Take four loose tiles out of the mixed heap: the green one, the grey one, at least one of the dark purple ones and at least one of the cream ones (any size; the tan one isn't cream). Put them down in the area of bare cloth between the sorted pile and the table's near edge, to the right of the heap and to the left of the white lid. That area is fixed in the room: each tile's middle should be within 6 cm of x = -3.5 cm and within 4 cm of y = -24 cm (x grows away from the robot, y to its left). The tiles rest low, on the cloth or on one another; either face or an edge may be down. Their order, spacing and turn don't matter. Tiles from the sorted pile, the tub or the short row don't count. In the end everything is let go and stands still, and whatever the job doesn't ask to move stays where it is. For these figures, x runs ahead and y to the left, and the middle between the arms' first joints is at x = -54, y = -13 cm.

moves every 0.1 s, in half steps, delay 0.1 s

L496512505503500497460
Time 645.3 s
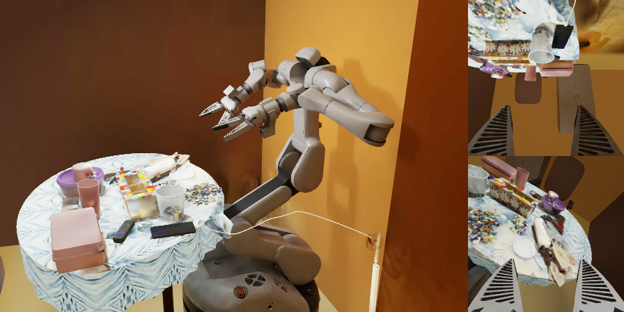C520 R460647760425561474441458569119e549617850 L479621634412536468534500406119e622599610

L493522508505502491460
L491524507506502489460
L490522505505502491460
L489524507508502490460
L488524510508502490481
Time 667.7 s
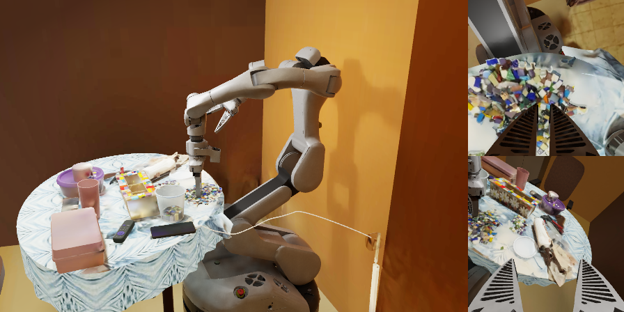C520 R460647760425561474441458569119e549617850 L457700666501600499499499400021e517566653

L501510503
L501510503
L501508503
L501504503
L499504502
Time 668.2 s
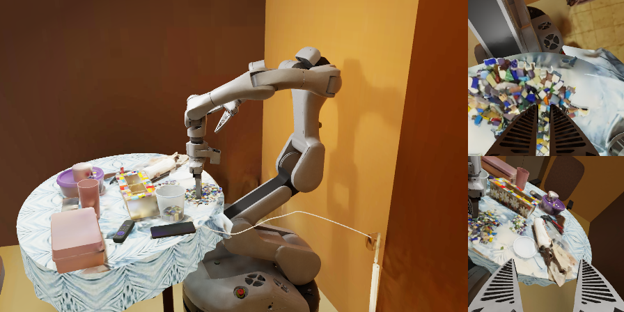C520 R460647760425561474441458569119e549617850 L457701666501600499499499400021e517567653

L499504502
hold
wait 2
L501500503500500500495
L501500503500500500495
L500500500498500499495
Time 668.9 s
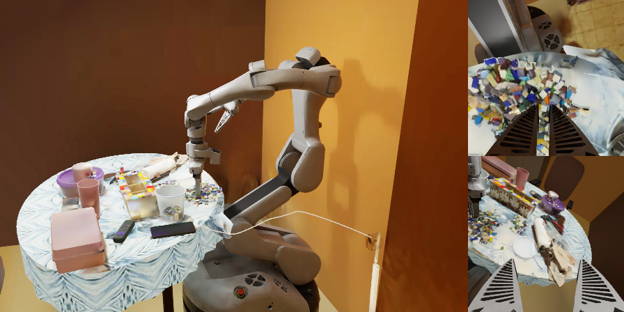C520 R460647760425561474441458569119e549617850 L457701667501600500499500400016e517567653

L501500496498500499495
L503500497500500500495
L504500499500500500495
L501500498500500500495
L501500498498500499495
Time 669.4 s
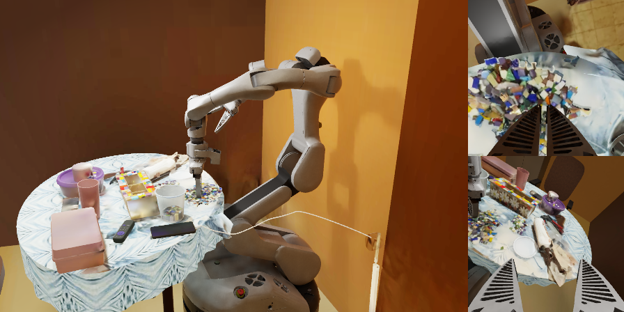C520 R460647760425561474441458569119e549617850 L457701667501600500499500400009e517567653

L501500498500500500495
L502500501500500500508
L499488502
L497476501
L496468499
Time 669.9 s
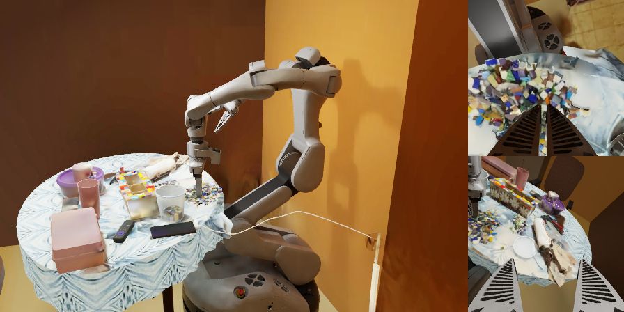C520 R460647760425561474441458569119e549617850 L457700667501600499499499400009e517566653

L499466497
L499466497
L499478497
L498490499
L498496499
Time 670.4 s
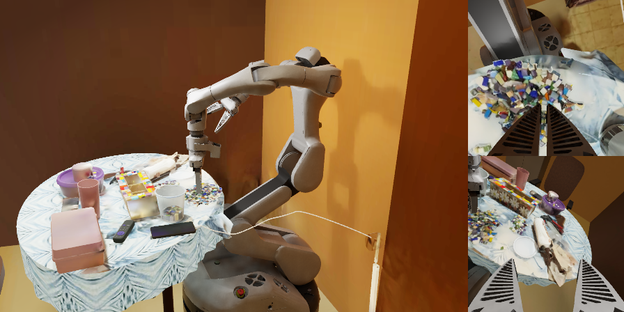C520 R460647760425561474441458569119e549617850 L457694667501600499499499400009e518563654

L498496499
L498496499
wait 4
L489502524e495506515
L471512587499496504500e484522551
L469526663501492504500e476536591
L485532707502492501500e478546615
L511528700501492496500e487548612
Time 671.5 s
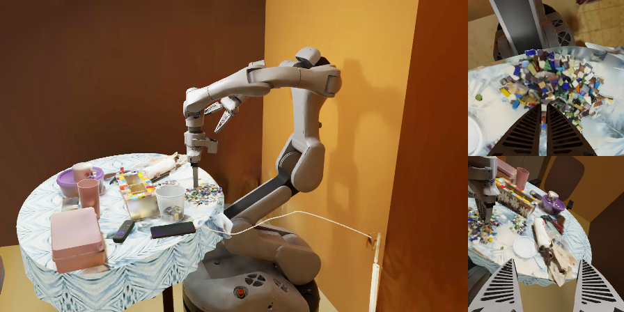C520 R460647760425561474441458569119e549617850 L452696693499600499505499400009e515567665

L524524640499494496500e496534577
L516514561e500514534
L505508517
L499504502
hold
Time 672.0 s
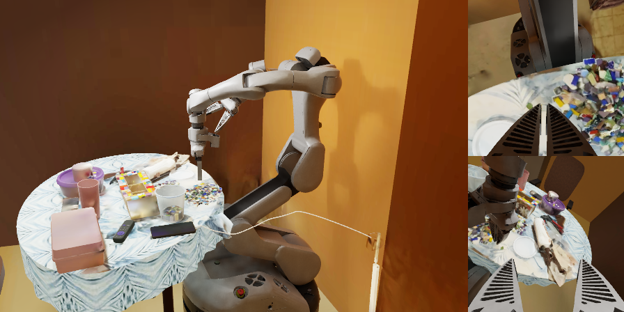C520 R460647760425561474441458569119e549617850 L454699711501600499507499400009e514572678

hold
L502504501
hold
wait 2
L499504502
L499506502
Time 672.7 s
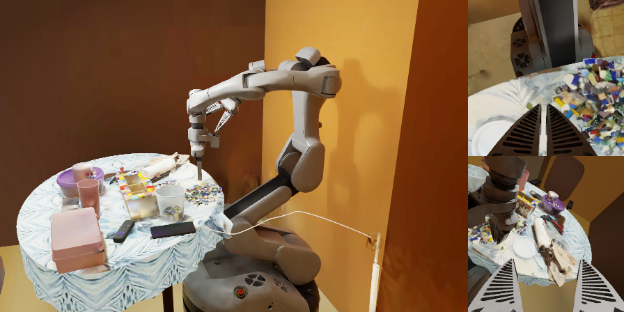C520 R460647760425561474441458569119e549617850 L455699711501600499507499400009e514573678

L500508500
L498508499
L498508499
L496508499
L496508499e497512490
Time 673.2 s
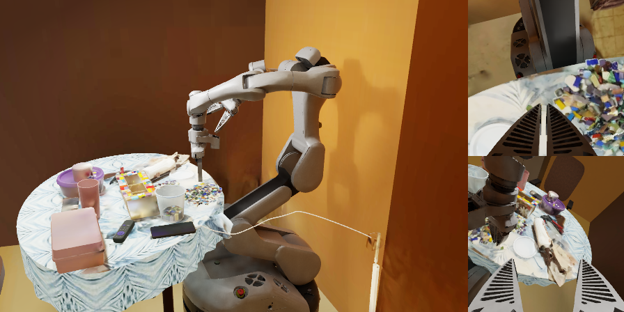C520 R460647760425561474441458569119e549617850 L455701711501600499508499400009e514574678

L498506499e498510489
L501506492
L498502493
L498498495
L498498495
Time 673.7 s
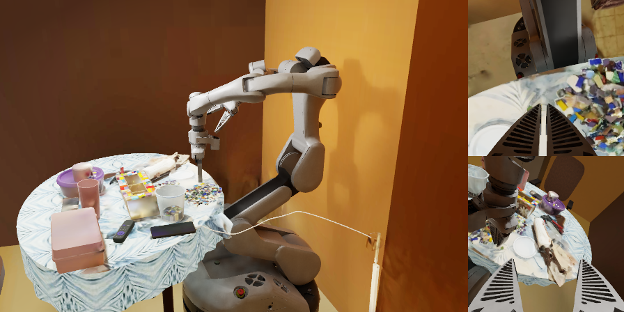C520 R460647760425561474441458569119e549617850 L455702712501600500507500400009e514575677

L496498494
L496498494
hold
hold
L503500499500500500514
L502500501500500500508
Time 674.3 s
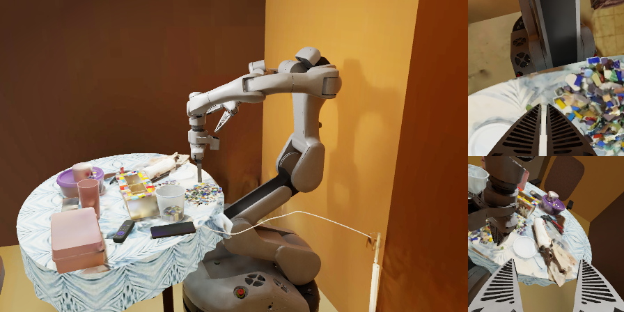C520 R460647760425561474441458569119e549617850 L455702711501600499507499400014e514575677

hold
L497500503
L497500503
L499500504
L499488504502500501512
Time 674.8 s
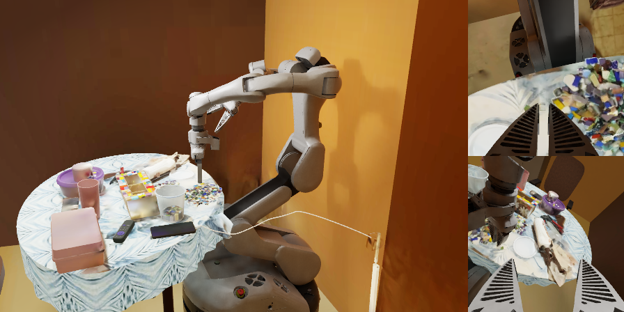C520 R460647760425561474441458569119e549617850 L455702711501600499508499400017e514574676

L501476504502500501512
L497468501500500500506
L497466497
L499466496
L501480498
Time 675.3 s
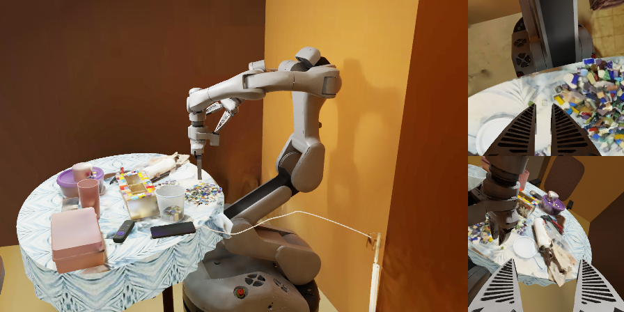C520 R460647760425561474441458569119e549617850 L455695712501600499507499400028e514572676

L501492496
L503496497
L501496496
L499496496
L501498496
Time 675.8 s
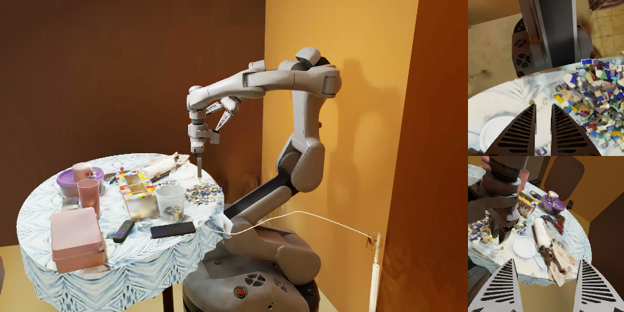C520 R460647760425561474441458569119e549617850 L454695711501600499507499400028e514570675

hold
hold
L498498495502496501500e500498494
L488500487502486501500e499496485
L476502472503472503500e501498475
L469504455505458504500e502494460
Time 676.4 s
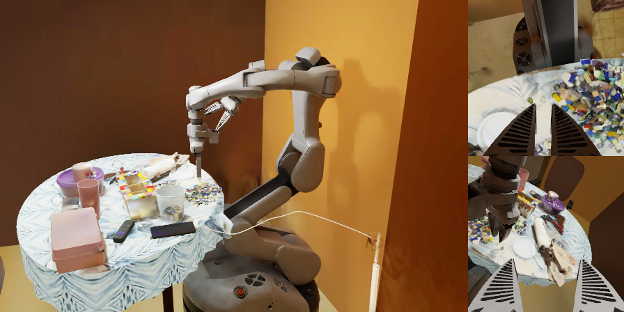C520 R460647760425561474441458569119e549617850 L453694709500600501517501401028e514569671

L466504435503448503500e504490448
L467504420503442503500e505490444
L477508405501438503500e509488439
L484506396500436500500e512486438
L495506396499438497500e514490443
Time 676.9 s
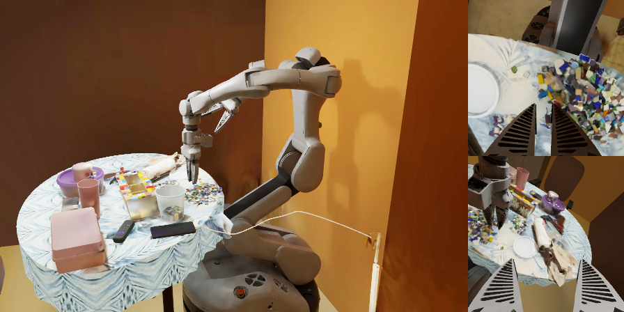C520 R460647760425561474441458569119e549617850 L447696690498600503563504423028e516567659

L509508397497442497500e515490448
L517508411497450497500e514490454
L516506431497462497500e512494466
L509504457497478497500e507498481
L506504479499492497500e503500492
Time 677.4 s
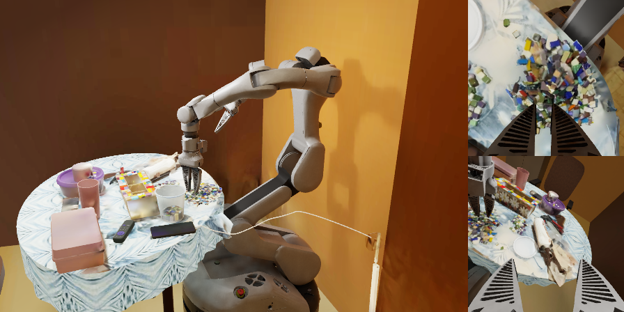C520 R460647760425561474441458569119e549617850 L450697672501600500587499451028e519565649

L503504492
L503504497
L501504498
hold
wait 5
L500504500
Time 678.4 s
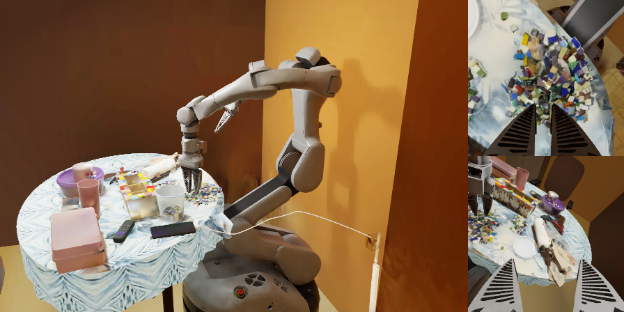C520 R460647760425561474441458569119e549617850 L450697670502600501588499452028e519566649

L500506500
L500508500
L500508500
L500508500
L498508499e498496512
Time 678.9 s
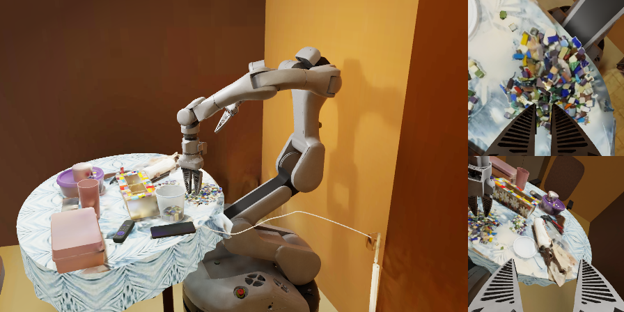C520 R460647760425561474441458569119e549617850 L451699671502600501588499452028e518566649

L498508499e497494514
L492500504
L496502501
L497504501
L499506502
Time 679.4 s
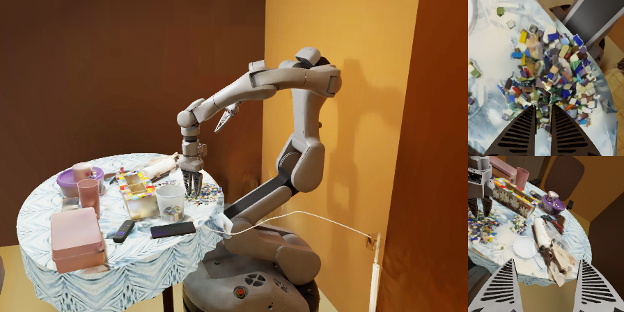C520 R460647760425561474441458569119e549617850 L451701670502600501588499452028e518566651

L500506500
hold
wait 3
L498502499499500502495
L498502499499500502495
L501502498498500499495
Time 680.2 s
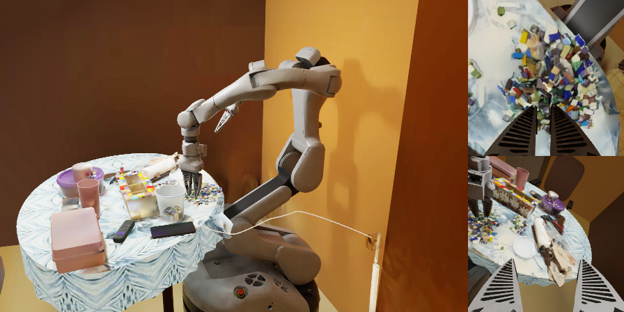C520 R460647760425561474441458569119e549617850 L450701671501600501588500452024e518567651

L501502496498500499495
L503502497500500500495
L503500497500500500495
L503500497498500499495
L503498497498500499495
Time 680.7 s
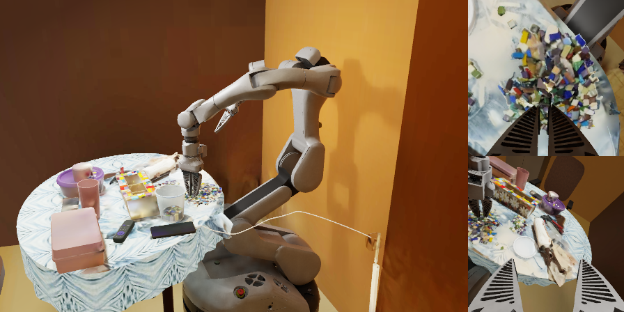C520 R460647760425561474441458569119e549617850 L450701671501600501588500452015e518567651

L501498498498500499495
L501500498500500500495
L501488498500500500508
L501474498
L499466497
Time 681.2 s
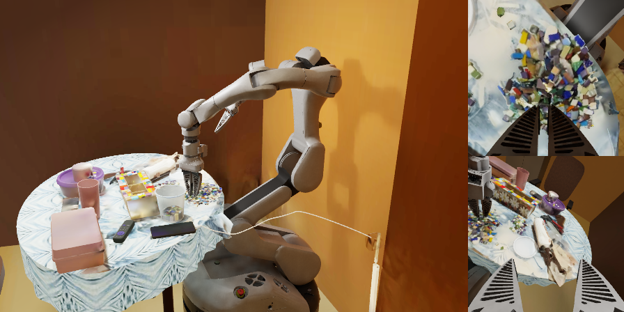C520 R460647760425561474441458569119e549617850 L451700671501600501588499452015e518565650

L498464499
L498464499
L498476499
L498488499e499488508
L500494500e499492508
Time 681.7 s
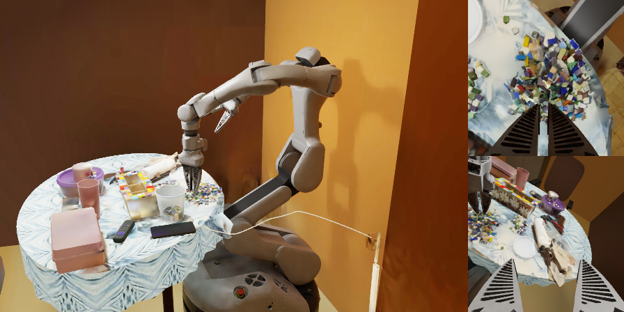C520 R460647760425561474441458569119e549617850 L452695670502600501588499453015e519562650

L492492504
L494494504
L494496504
L495496502
L497498501
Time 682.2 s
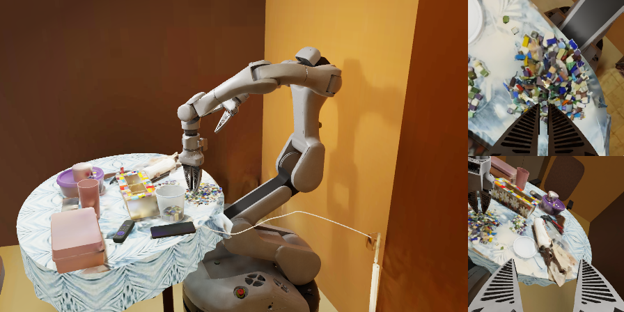C520 R460647760425561474441458569119e549617850 L451694670501600500588499452015e519561651

hold
hold
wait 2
L493502514e495506515
L478508556496500501500e482520551
L467520609e471540592
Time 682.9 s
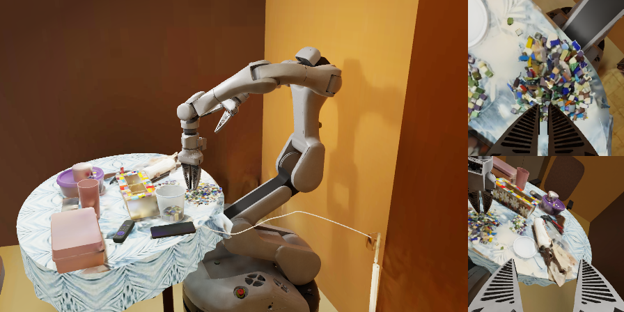C520 R460647760425561474441458569119e549617850 L447694675500600500588500452015e518563657

L477530658e472554620
L494530681e482556627
L514528673501502496500e495548613
L521522618e502534577
L516512550e503516533
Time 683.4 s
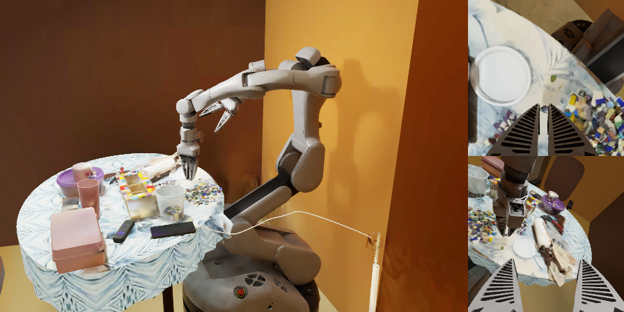C520 R460647760425561474441458569119e549617850 L444698713500600501588500452015e514572679

L509506510
L504504495
L505502493
L505502493
L502502494
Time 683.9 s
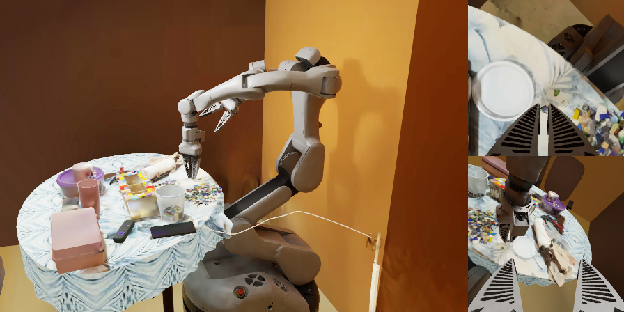C520 R460647760425561474441458569119e549617850 L446699715501600501588500452015e514574682

L499500496
hold
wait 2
L500504500
L500506500
L500508500
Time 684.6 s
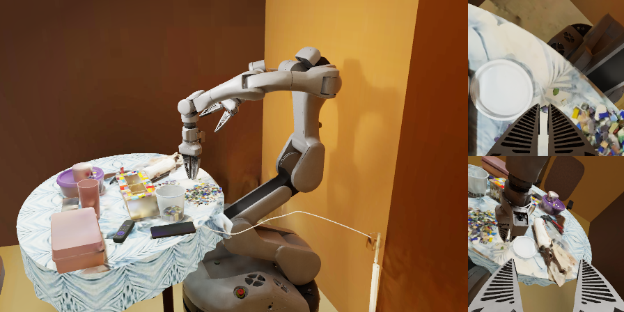C520 R460647760425561474441458569119e549617850 L445700714501600500588499452015e514574682

L502508501
L501510503
L499510502
L497510501
L499506502
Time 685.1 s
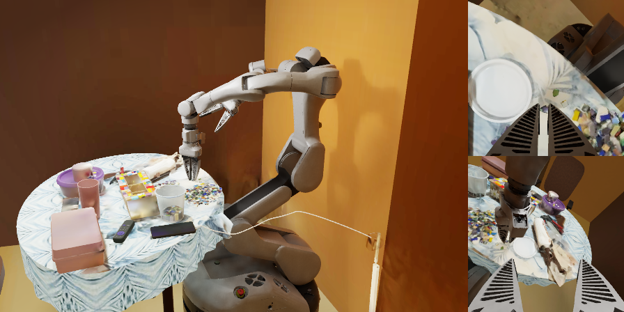C520 R460647760425561474441458569119e549617850 L446701714501600500588499453015e514575682

L499504502
hold
hold
hold
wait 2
L499500502502500501514
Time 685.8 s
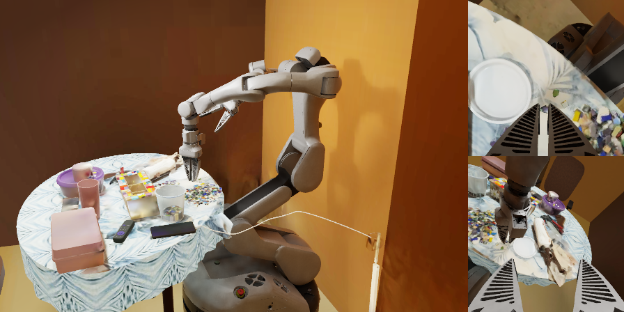C520 R460647760425561474441458569119e549617850 L446702714501600500588499452015e514576682

L499500502502500501507
hold
L500500500500500500500
hold
hold
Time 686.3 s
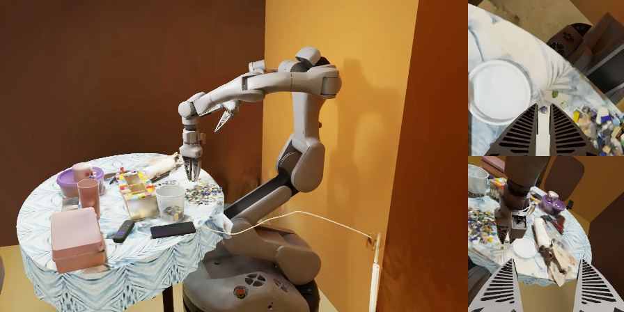C520 R460647760425561474441458569119e549617850 L446702715501600500587499451022e514575682

hold
L500488500
L500476500
L498466499
L500464500
L503466499
L503478499
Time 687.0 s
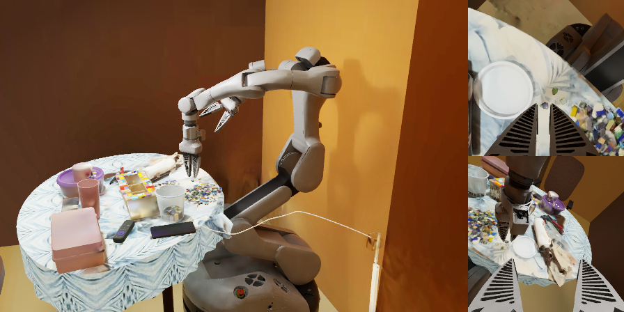C520 R460647760425561474441458569119e549617850 L446696715501600500587499451022e514572681

L503490499
L504494499
L504496499
L504496501
L504496501
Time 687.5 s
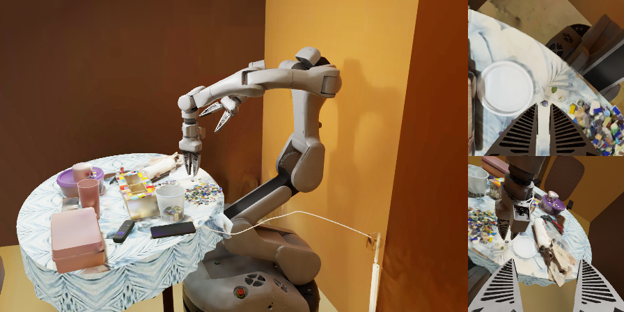C520 R460647760425561474441458569119e549617850 L446695714501600500587499451022e514570681

hold
hold
L500502487500494500500e500498489
L500508453502478501500e499490461
L500512411504460501500e499480432
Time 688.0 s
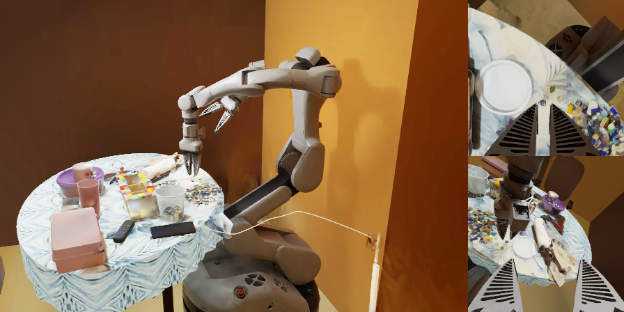C520 R460647760425561474441458569119e549617850 L447695712502600501590499457022e515569676

L506512379501450503500e505474415
L513508381497454501500e508476418
L514504414497470501500e510484444
L505502462499486502500e505492474
L496500488
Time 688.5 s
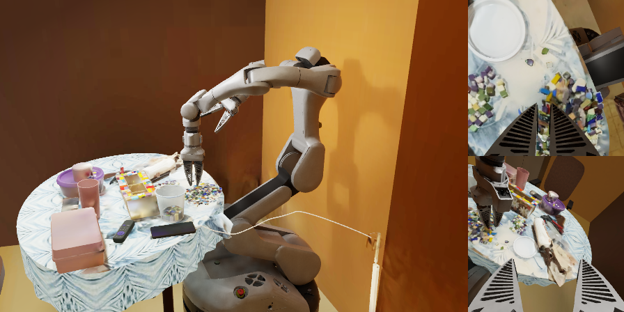C520 R460647760425561474441458569119e549617850 L450697690501600501599499487022e516565663

L494500498
L496500501
L496500501
L496500501
hold
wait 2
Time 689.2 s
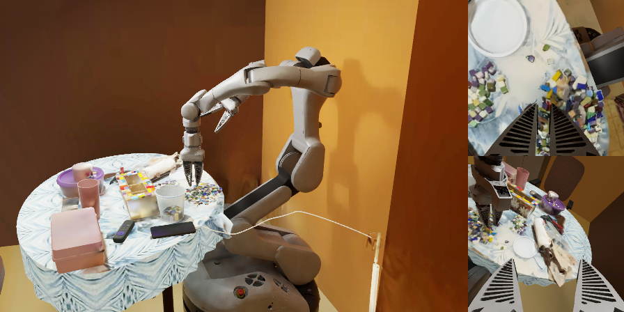C520 R460647760425561474441458569119e549617850 L450697690500600501599500487022e516564662

L500504500
L500506500
L502510501
L502512501
L501512498
L501512498
L503512499
